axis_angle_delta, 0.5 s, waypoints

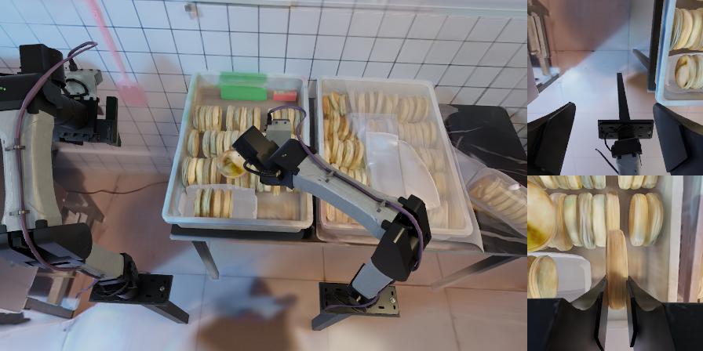R 274 -70 196, 65 -6 -76, -2 -100 7, 17. L 272 352 316, 47 -1 -88, -1 -100 1, 87. Camera -159 -44 922, 51 1 -86, 4 -100 2

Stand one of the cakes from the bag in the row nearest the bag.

right position: 0.9 -1.5 1.5; rotation: 0.74 -0.18 0.65 3.7; gripper: 1.5
left position: 0.0 0.0 0.0
